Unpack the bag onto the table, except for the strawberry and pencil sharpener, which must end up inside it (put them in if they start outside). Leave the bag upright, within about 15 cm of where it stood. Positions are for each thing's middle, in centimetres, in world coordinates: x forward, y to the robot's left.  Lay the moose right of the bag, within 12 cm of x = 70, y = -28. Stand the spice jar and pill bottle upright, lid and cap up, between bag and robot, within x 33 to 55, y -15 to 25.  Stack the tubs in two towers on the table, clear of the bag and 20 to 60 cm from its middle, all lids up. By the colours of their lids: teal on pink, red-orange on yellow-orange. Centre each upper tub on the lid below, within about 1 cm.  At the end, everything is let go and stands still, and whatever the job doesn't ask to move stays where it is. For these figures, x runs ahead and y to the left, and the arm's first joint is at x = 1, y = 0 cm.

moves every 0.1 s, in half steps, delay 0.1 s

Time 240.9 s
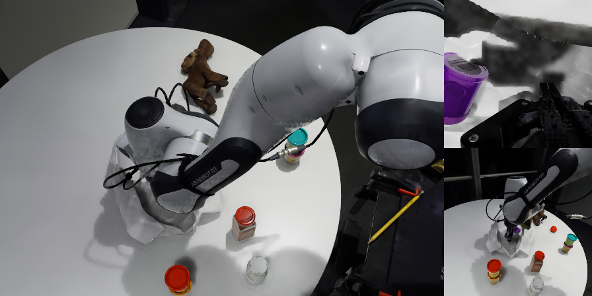C561 R465740354499600500518500402002e554600331

R504408500498500499515
R510382498499498497507
R518372499498504495500
R526370501498508495494
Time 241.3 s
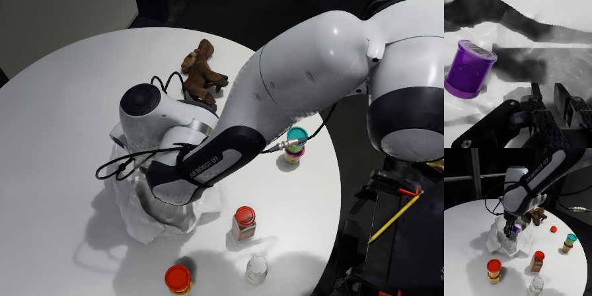C561 R463729354497600500517501401018e557594331

R545394518498524495494
R561418534498538495495
R574446549498548495509
R582464557495554496509
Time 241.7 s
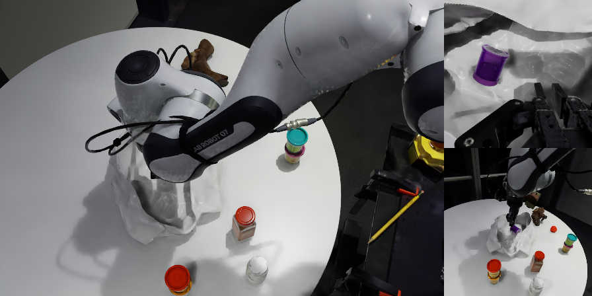C561 R466713359497600501505502400012e562583330

R584476557495554496518
R581482558495556498512
R556486536496540500509
R553490537496540500512
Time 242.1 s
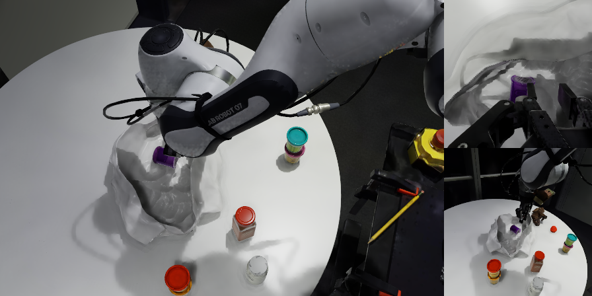C561 R477709370500600502479502402029e567577331

R554492542497542503509
R539496531497534503508
R545496540497538503509
R549496546497542503509
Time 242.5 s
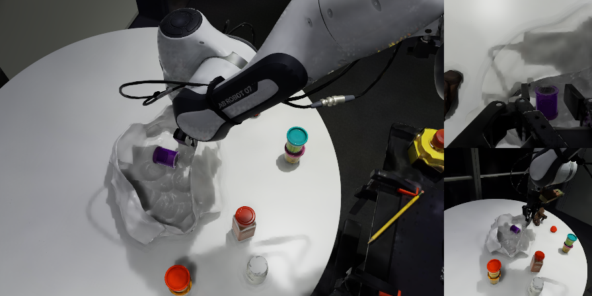C561 R484709377500600502461502408040e569574332

R538498532497534503509
R543498541497536503512
R547500546497542503510
R556502556498550504517
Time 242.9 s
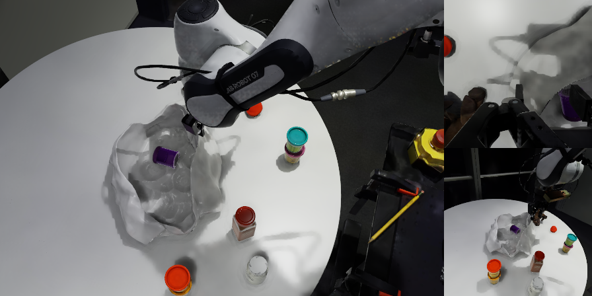C561 R491709384501600502444502417055e571573334

R562504563498554504509
R544502544498538504507
R545504542496538505504
R544508544496542505505
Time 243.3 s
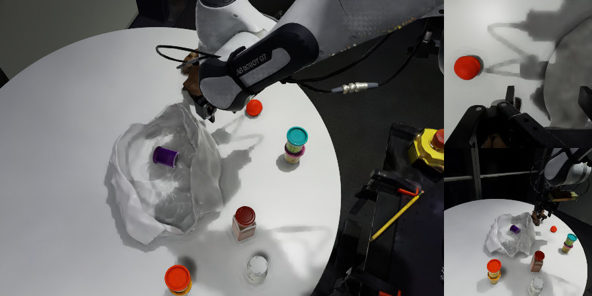C561 R499709394501600502427502432068e573572336

R532506532497534503505
R538510541498538504500
R542514548498542504500
R530512535498532504500
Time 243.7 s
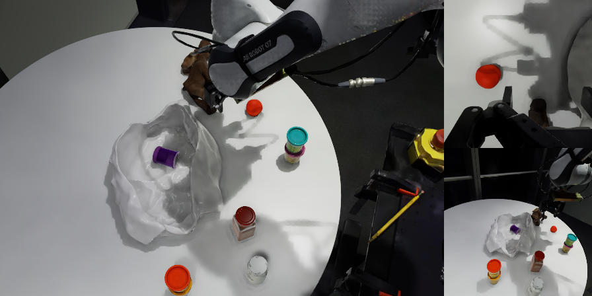C561 R506710400501600502415502447073e574572338

R538520543498536504500
R538524548498540504500
R528524539499534502500
R528530541499532502500
